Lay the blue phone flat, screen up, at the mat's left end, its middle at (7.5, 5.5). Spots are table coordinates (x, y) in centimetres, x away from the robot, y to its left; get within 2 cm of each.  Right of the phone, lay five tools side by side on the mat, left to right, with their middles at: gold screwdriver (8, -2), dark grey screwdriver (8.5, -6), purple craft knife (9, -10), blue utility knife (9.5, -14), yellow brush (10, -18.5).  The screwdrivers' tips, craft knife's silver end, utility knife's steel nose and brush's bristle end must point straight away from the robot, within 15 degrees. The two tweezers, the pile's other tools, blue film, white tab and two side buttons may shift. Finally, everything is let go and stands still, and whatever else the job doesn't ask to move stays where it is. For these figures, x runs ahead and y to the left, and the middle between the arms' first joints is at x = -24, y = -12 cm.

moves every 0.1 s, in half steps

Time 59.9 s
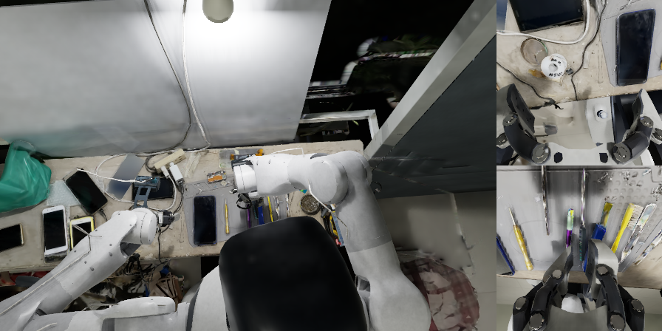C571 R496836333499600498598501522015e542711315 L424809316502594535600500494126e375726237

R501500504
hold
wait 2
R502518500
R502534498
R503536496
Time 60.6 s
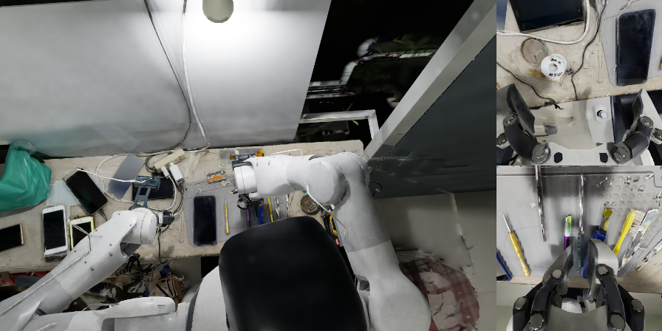C571 R497840333499600499598501521015e541714315 L424809316502594535600500494126e375726237

R500530498
R500520500
R500514500
R500508502500500498495
R502506502500500498495
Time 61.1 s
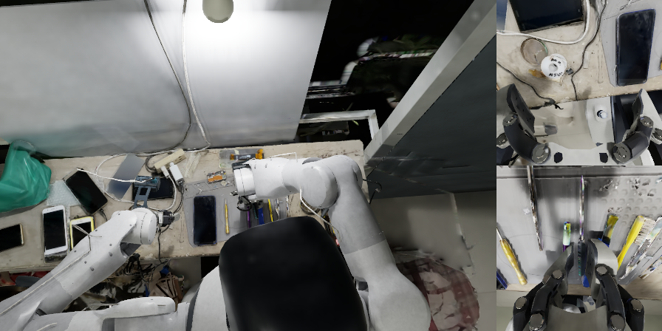C571 R497844333500600499598500521014e539716314 L424809316502594535600500494126e375726237

R500504500500500500486
R502502500500500500489
R500502500500500500492
R500502500502500500492
R500502500502498500492
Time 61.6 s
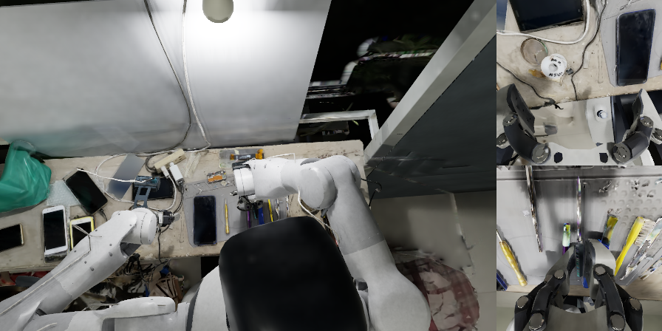C571 R497844334500600499598500521009e538716314 L424809316502594535600500494126e375726237

R500488498
R500474498
R493462497
R487458493e514474503
R489472494e514486503
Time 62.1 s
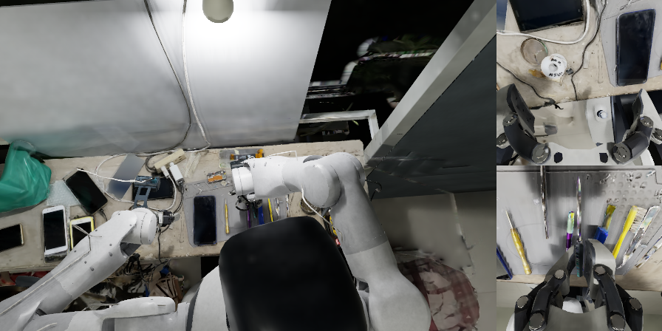C571 R496838333500600500598500522009e539711314 L424809316502594535600500494126e375726237

R493488497
hold
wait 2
R482498486500504500492
R466498473500508500492
R453506460500510502492
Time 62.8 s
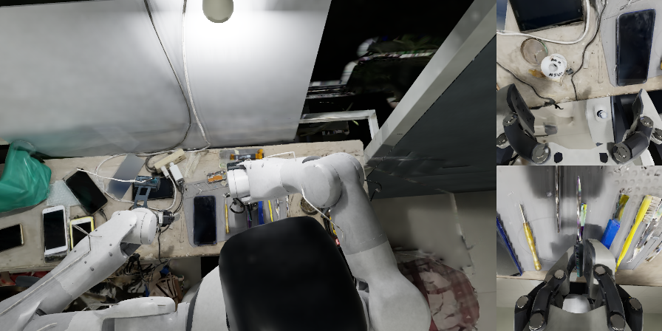C571 R491837330500600500598500518009e538711314 L424809316502594535600500494126e375726237

R456510463500510502492
R464510467500508502492
R474506479
R483512484500504500492
R485518491
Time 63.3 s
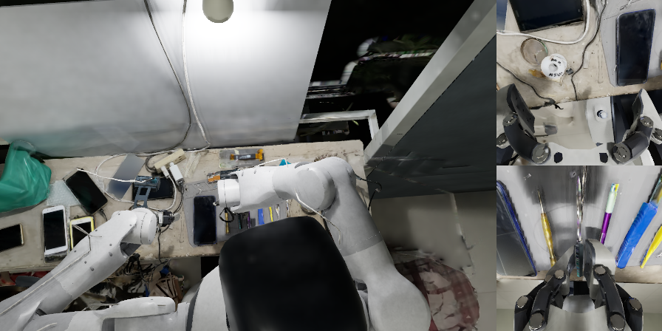C571 R485839324500600500599500512009e535715313 L424809316502594535600500494126e375726237

R487518491500504500492
R493516495
R496514499500504500492
R498508500
R500508502
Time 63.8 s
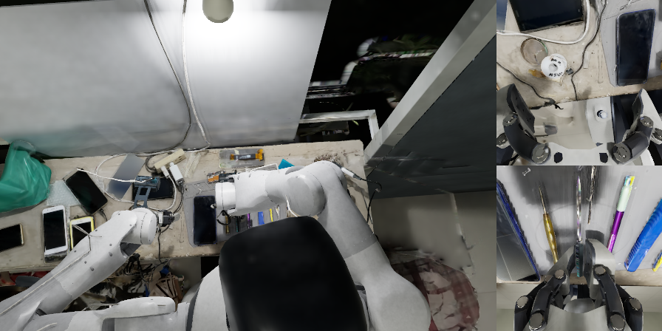C571 R483842322499600499600501509009e530716310 L424809316502594535600500494126e375726237

R500512502
R500514502
R502510502
R502504502502500498514
R500502502502500500508
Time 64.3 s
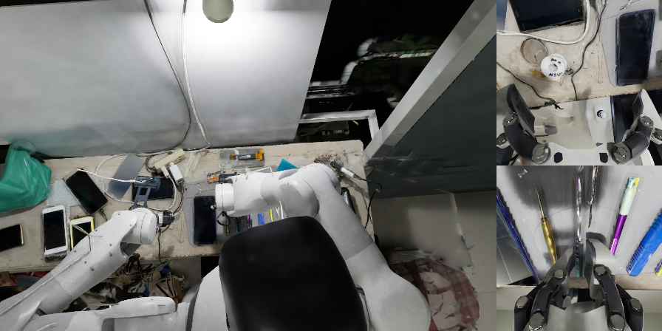C571 R483844322499600500600501509013e527716308 L424809316502594535600500494126e375726237

R500500502500500500506
hold
hold
hold
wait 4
R500486500506500499500
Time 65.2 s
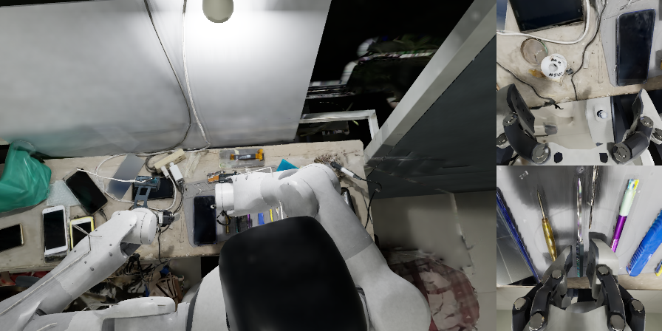C571 R483844323500600501600500509017e527715308 L424809316502594535600500494126e375726237

R502470500512500500500
R503442494516498503500e534452515
R507424495520498504500e547444519
R516406493520500504540
R525394488520500504540
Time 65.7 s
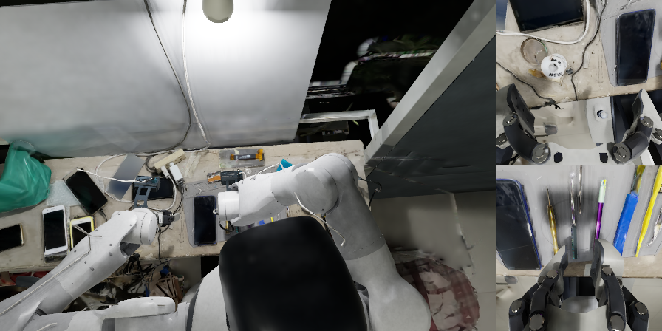C571 R487828323498598518600500509038e534702310 L424809316502594535600500494126e375726237

R540392495518500501540e565416500
R544394494514498501540e577426501
R524438492506498503540
R503476493500498502540
R499496496500500502536
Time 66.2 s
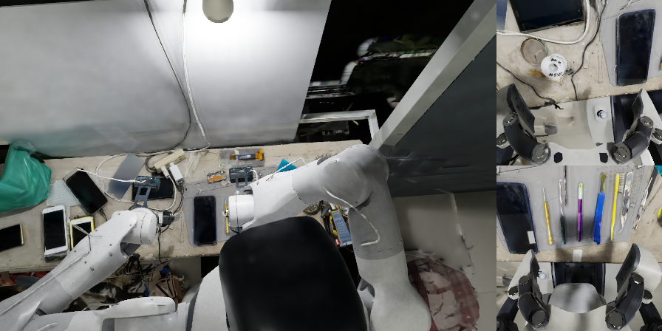C571 R493812323498597526600500510110e545690310 L424809316502594535600500494126e375726237

R498496500500500502523
R498496498500500500510
hold
hold
hold
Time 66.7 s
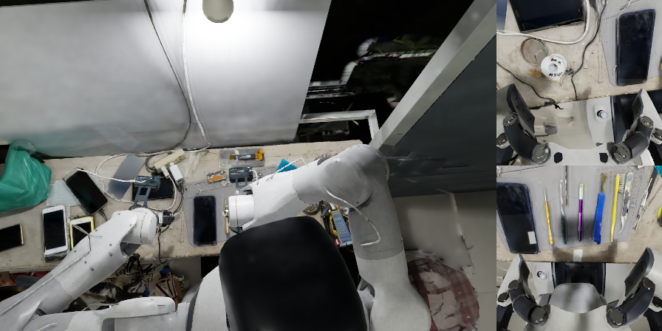C571 R493812323498597526600500510125e545690310 L424809316502594535600500494126e375726237

hold
hold
hold
hold
hold
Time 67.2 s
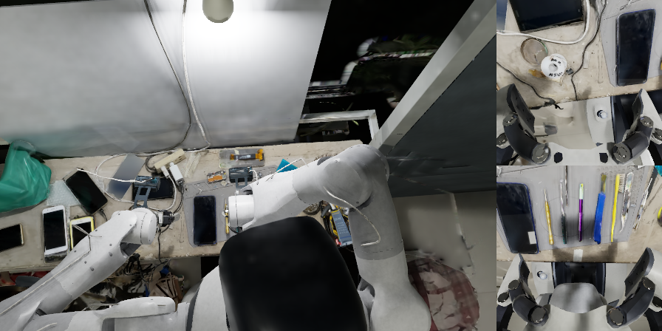C571 R493812322498597526600500510125e545690310 L424809316502594535600500494126e375726237

hold
hold
hold
hold
hold
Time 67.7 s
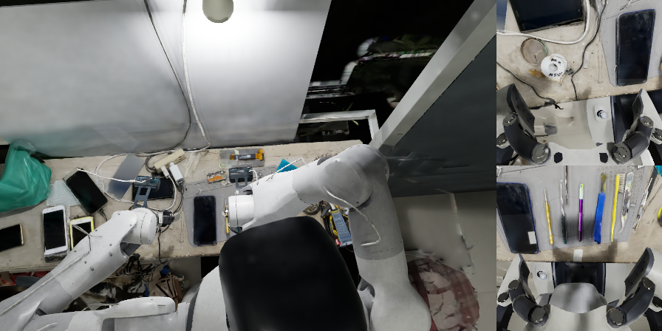C571 R493812322498597526600500510125e545690309 L424809316502594535600500494126e375726237

done
